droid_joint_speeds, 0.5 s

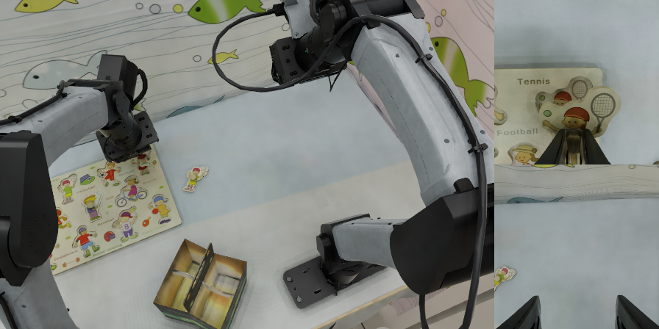R joints -8 66 73 -63 -7 -4, 281 -250 256, 57 4 -82, -2 -100 -6, 50. L joints -28 112 80 -41 -1 -30, 379 31 56, 26 -11 -96, 2 -99 12, 11. Camera -120 11 709, 48 -22 -85, -41 -91 0

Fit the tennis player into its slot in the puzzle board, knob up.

[0.01, -0.01, -0.01, 0.01, 0.01, 0.02, 0.49, 0.00, 0.00, 0.01, -0.01, 0.00, 0.00, 1.00]
